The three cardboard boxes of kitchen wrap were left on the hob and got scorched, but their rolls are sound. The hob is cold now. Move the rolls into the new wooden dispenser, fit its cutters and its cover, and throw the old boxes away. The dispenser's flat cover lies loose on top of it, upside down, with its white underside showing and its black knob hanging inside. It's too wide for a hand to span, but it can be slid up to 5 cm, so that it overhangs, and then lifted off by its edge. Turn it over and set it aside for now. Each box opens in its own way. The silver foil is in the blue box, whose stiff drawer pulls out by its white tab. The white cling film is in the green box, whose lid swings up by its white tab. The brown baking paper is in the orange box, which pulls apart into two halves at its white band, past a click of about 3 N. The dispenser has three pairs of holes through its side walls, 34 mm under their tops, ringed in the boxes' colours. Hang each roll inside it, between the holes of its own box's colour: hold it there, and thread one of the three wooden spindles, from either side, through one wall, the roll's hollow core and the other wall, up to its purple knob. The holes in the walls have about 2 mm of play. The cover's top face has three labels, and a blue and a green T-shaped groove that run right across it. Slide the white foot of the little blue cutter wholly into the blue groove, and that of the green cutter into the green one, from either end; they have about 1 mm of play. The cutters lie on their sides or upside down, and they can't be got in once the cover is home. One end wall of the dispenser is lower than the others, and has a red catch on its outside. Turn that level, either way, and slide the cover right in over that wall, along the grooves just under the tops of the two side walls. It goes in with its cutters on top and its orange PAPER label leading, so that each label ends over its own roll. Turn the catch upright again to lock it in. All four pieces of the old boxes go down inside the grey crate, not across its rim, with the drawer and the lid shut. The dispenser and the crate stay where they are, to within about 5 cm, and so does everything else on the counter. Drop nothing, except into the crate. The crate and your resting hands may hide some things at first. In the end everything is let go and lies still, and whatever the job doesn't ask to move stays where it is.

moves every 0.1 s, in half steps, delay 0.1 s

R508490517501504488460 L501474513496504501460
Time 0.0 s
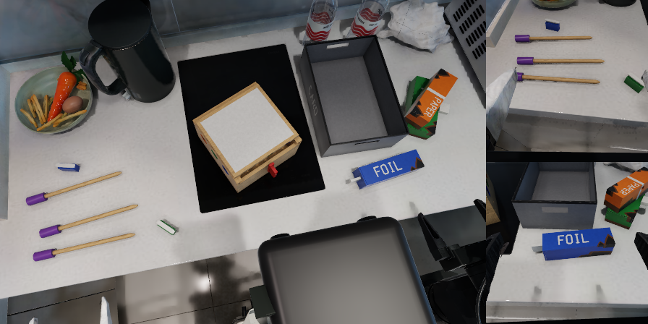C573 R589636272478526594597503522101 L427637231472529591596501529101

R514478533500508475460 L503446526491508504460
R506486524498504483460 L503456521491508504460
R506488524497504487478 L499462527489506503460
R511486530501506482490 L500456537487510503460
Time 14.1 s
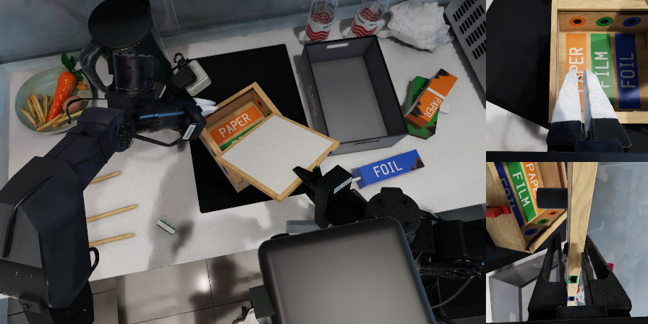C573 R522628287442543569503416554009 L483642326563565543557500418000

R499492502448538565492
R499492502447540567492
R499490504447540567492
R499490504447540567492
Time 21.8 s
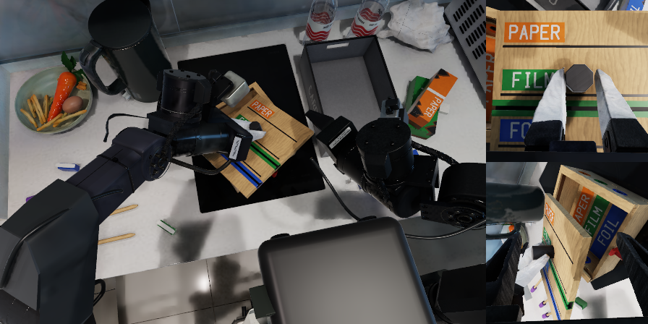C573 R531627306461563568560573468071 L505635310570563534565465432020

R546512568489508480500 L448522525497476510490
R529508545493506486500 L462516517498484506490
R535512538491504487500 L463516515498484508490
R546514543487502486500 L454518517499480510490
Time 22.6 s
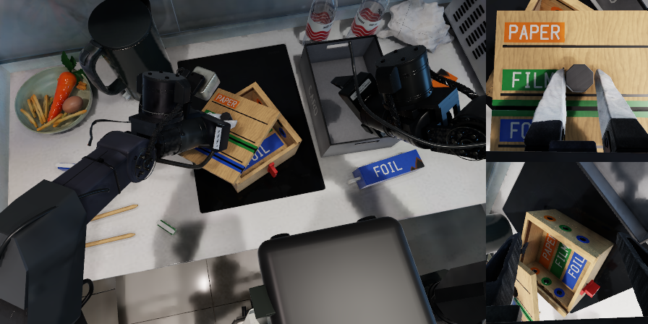C573 R546630323476577559570556456071 L490641318553569549583472451020

R564520546484506483500 L442518516499476510490
R543516532489504489500 L458514510500484508490
R544516530488504491500 L459512508498484506490
R552522530484502490500 L449514511498478506490
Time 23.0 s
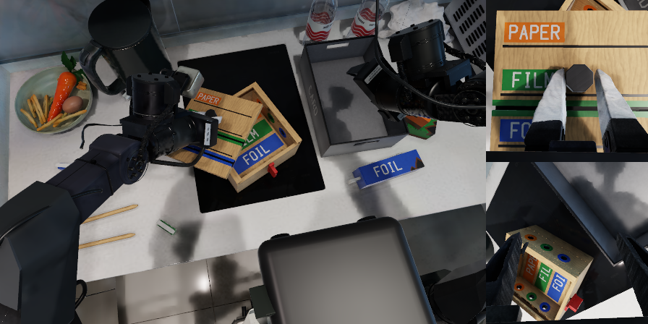C573 R556633330484584552574546450071 L482643320543571555589476462020

R566526540483504487500 L438516515499474510490
R545520526488504491500 L459512508500484508490
R547522525488504491500 L460510504498484506490
R555526525484500490500 L449512505500480506490
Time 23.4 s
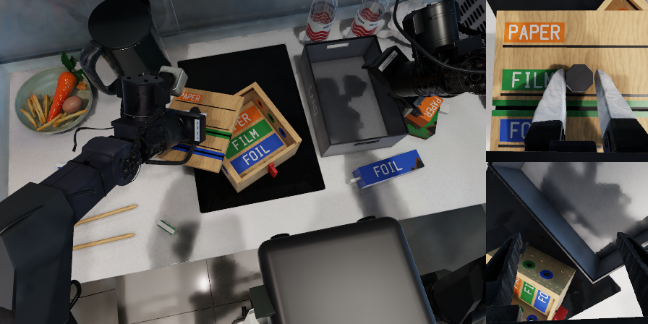C573 R566636335490589545576536445071 L474644322532573560595480474020

R568530533483504487500 L438512508500476508490
R546526521488504493500 L455510505498482506490
R545528518488502493500 L456510501500484506490
R555534519484498491500 L448510501500480508490
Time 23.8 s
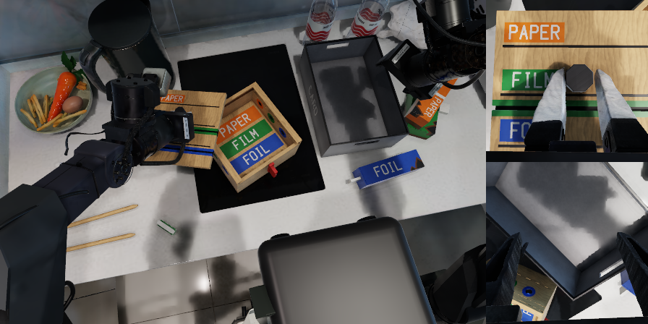C573 R576641340496593537577526442071 L465646324521574564598484486020

R566538524480500490500 L437510502500474508490
R545532516486502492500 L456510501500482506490
R544532512487502494500 L457508499500484506490
R552536508483498495500 L447508496500480508490
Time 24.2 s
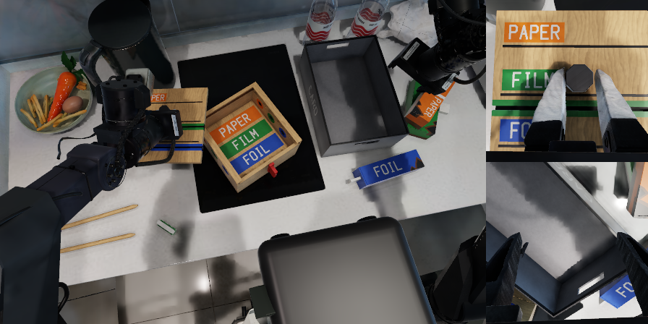C573 R585646343501596527579516441071 L457646324509574567599488499020

R567542512481500493500 L435508497500474508490
R545536508486500496500 L455506496500482506490
R545534502488500499500 L458508495500484506490
R557532497484500500500 L450510493500480506490
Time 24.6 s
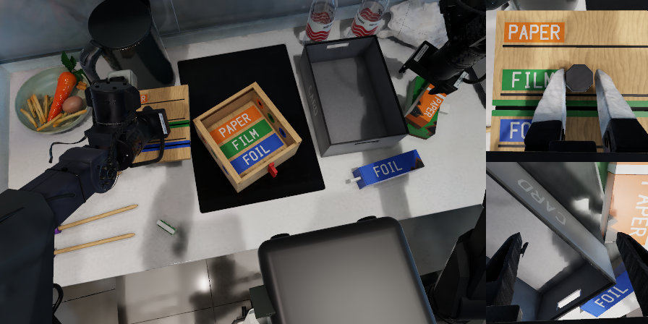C573 R595653345503598518580508441071 L448647324498573568599493512020

R569538498482502499500 L440512492502474509490
R548534498486502498500 L458510495500482506490
R545532495487502501500 L459528497500480506490
R550530491487500501500 L446548500500470508490
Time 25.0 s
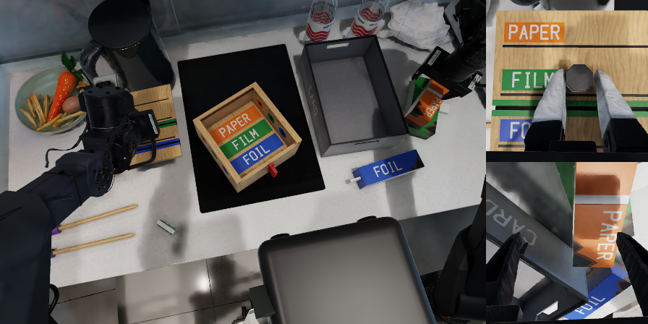C573 R605658344503600508580502440071 L439648324485571569597496526020

R543522493490502499500 L455546498497476505490
R520516495494502500500 L477564500493484502490
R502506499 L486576507495482503490
L487588509495482505490
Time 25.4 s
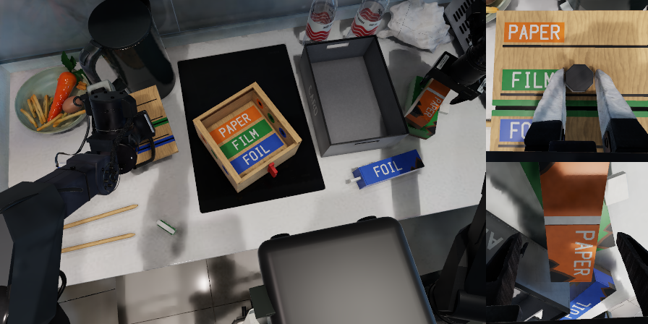C573 R612661343504600504579500439071 L433657325473570566591497540020

L495592503493486504490
L498584499493490502490
L499568498496492501490
L499554496496494501490
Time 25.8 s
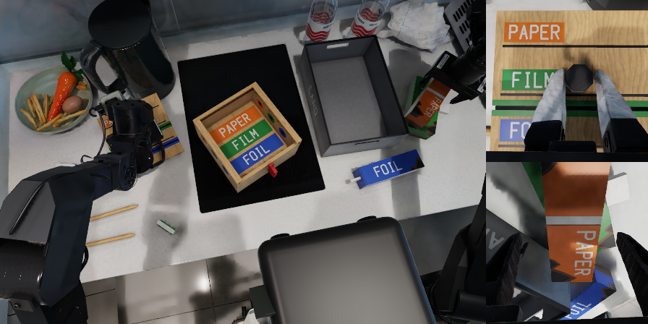C573 R612661343504600505579500439071 L433671327467571562588499547020

L498544493
L497538495
L497526495
L496524493
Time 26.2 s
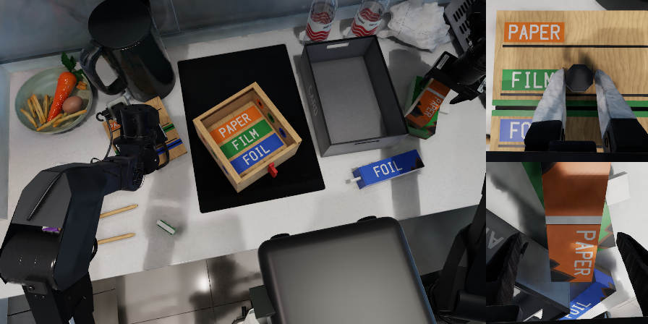C573 R611661343504600504579500439071 L433676327467571562588499548020

L496522493
L495524495
L496526493
L494526492
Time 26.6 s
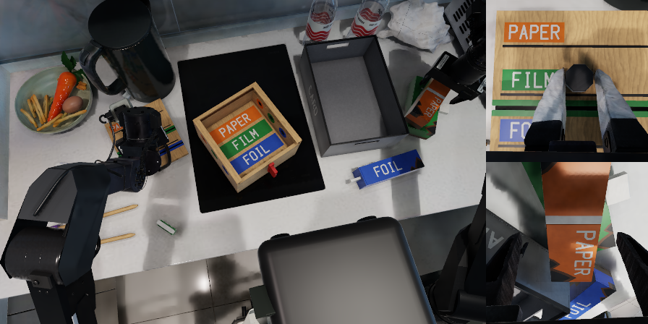C573 R611661343504600504579500439071 L433678328467571562588499548020

L494524492
L495516495498498501529
L495512495498498501529
L493510494498498501522
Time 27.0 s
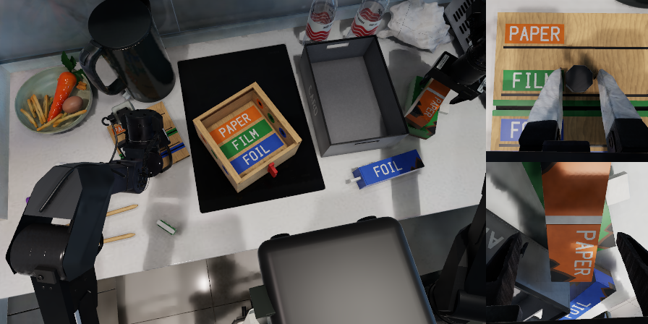C573 R611661343504600504579500439071 L434680328467571562588499548042

L494510492497498503505
L494512490
L496512491
L496510493
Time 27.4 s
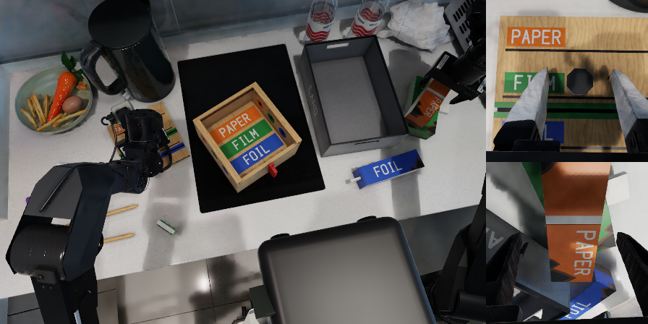C573 R611661343504600504579500439071 L433680327466570562587499549047

L497508495
L499506496
L499504496
hold
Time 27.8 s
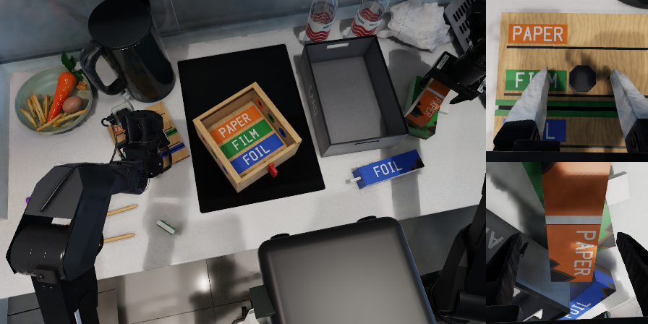C573 R611661343504600504579500439071 L433681327466571562587500549047

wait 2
R500518500
R500532500
R501536496
R499528496
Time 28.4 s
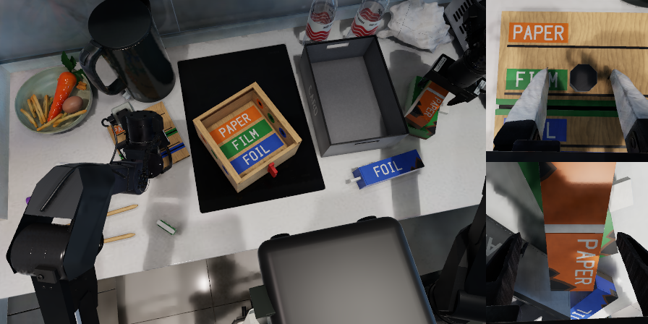C573 R612665344504600505579500439071 L433681327465571562587500549047

R499524498
R498520499
R501518498
R501518498
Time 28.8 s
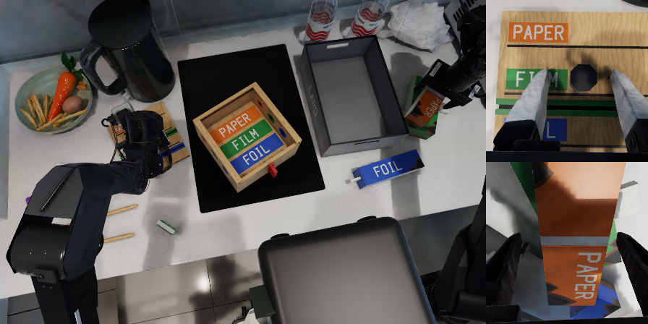C573 R612669344504600505579500439071 L433681327465571562587500549047

R501518498
R500518500
R500514500
R499510498498500501460
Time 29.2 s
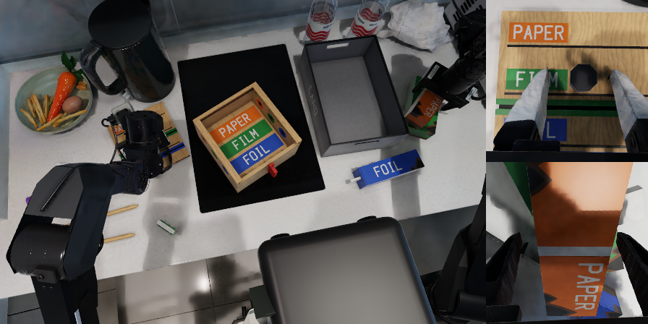C573 R612671344504600505579500439071 L433681327465571562587500549047

R499506498498500501460
R498504499498500499460
R500504500498500499460
R499506498498500499460
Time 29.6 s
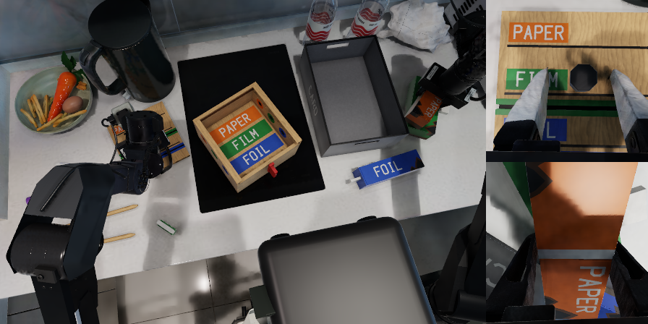C573 R612671344503600505579501439046 L433681327465571562587500549047

R499506498498500499460
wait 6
R501474496
R500444492499500502490
R502424478505500505490
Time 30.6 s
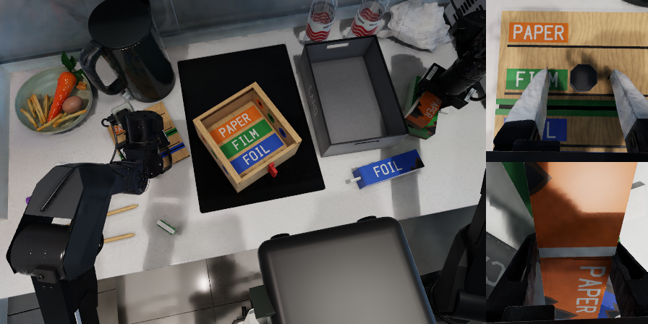C573 R611670341503600500580498439046 L433681327465571562587500549047

R502412476513498506490
R507408465511500505490
R505438474507500504490
R485454471505502503490
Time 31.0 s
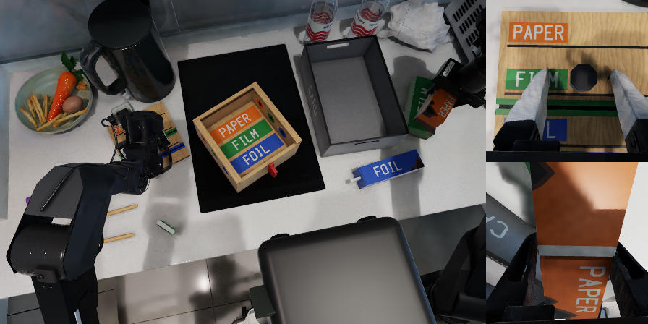C573 R611657337499600505580504441046 L433681327465571562587500549047

R464454464505502503490
R454448457507502506490
R440458468507504504490
R432476476506506502490
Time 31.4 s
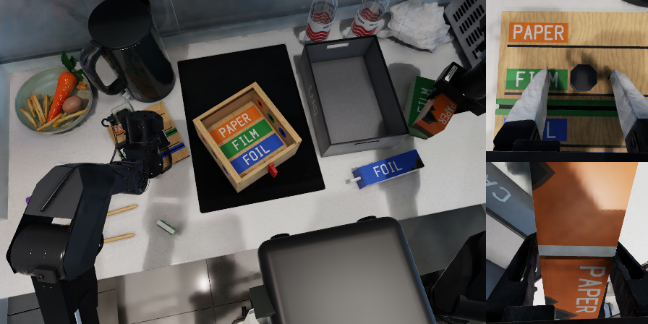C573 R603651329495600506578507438046 L433681327465571562587500549047

R425488480502504501490
R452490485
R453486483504502501490
R446486479504508501490
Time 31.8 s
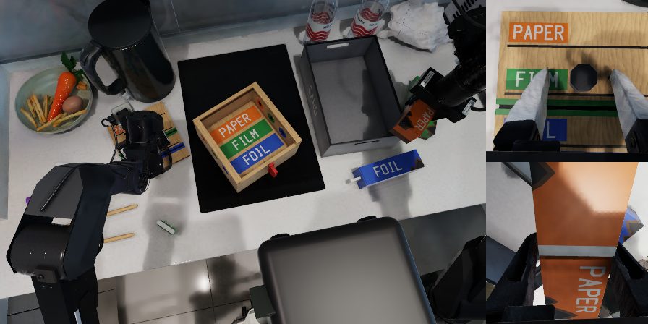C573 R592652326496600505575506435046 L433681327465571562587500549047

R429486471504506501490
R453486481
R456486478504502501490
R450486472504508501490
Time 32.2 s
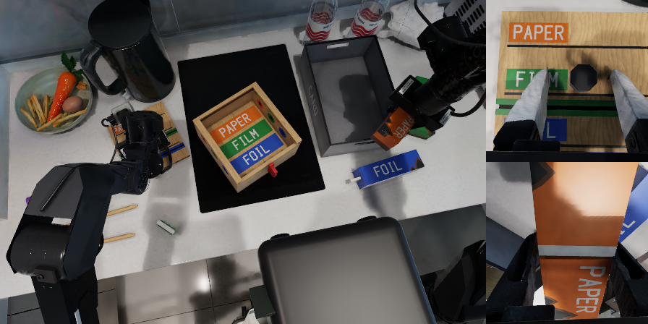C573 R581652321496600504572506431046 L433681327465571562587500549047

R436486462503506503490
R457486474506502502490
R460486471506502502490 L507490489501502498524
R455486461506508502490 L514478479501504498524
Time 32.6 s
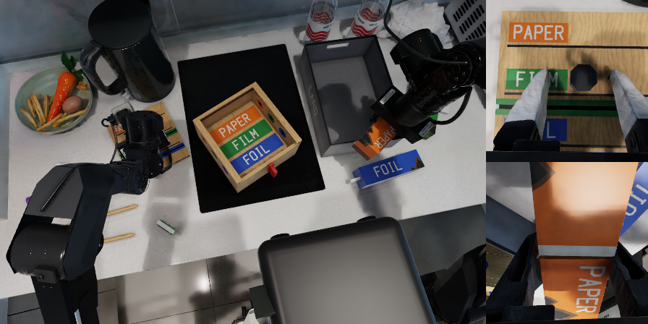C573 R571652315496600505569506428046 L433681326465571561587500549057

R443484452505506505490 L519468474501504498513
R463484469505502503490 L518468486
R465486468505504503490 L523478483504512499500
R459490458505512503490 L530486473507520498500
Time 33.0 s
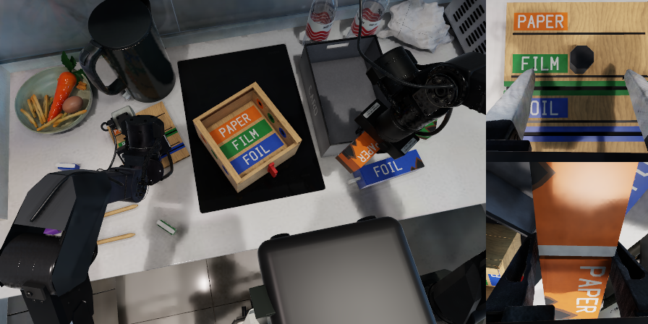C573 R562652308495600506565507425046 L435676322468571563589500546070

R448490445505510505490 L538488465505524497500
R469490467505504503490 L525488478502516499500
R467496470503506503490 L523490483505518497500
R455502467501516502490 L530494481507524496500
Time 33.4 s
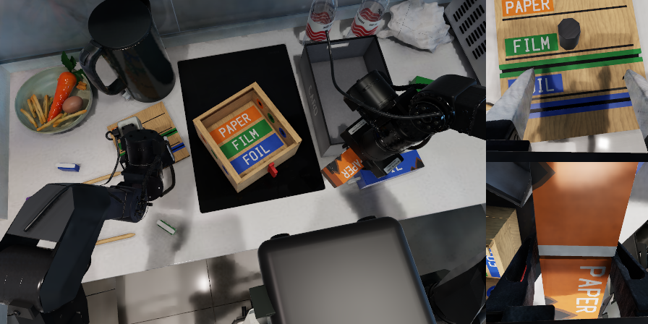C573 R554652300495600507559509420046 L441675317478569569594498533070

R447504459499512504490 L530500475505524497500
R448512463499512502490 L531500475505524497500
R445520467498514499490 L533496476505526495500
R445522467498514499490 L531498475505526497500
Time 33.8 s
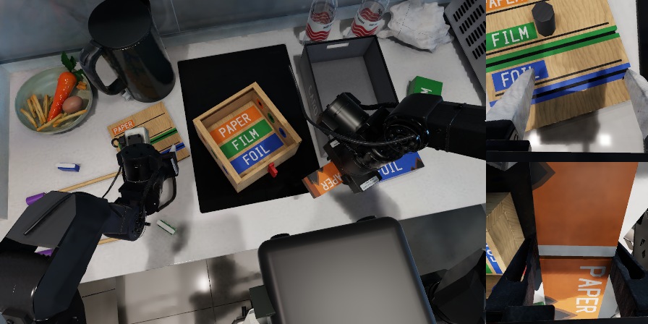C573 R543655291495600505550507413046 L447676312492567573599495516070

R444526469497516497490 L529496477507524498500
R443528474499518498490 L531498475505524497500
R440530476499518498490 L531500475505524497500
R460518485498510499490 L521498485505516497500
